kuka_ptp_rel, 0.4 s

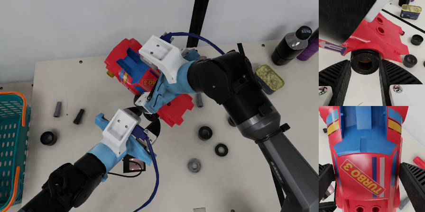R joints 23 100 -99 17 61 -28, 408 -52 228, 39 44 -81, 73 -68 -1, 94. L joints -45 85 -53 -5 4 6, 333 -26 175, 62 -59 -53, -69 -72 -1, 39. Camera 169 -44 723, 33 -3 -94, -11 -99 -1

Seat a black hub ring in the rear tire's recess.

R: PTP_REL {A1 0.06, A2 0.02, A3 -0.05, A4 -0.02, A5 -0.04, A6 0.16}
R: GRIP(53.7)
L: PTP_REL {A1 -0.08, A2 -0.11, A3 2.68, A4 0.92, A5 -5.76, A6 -1.12}
L: GRIP(25.9)
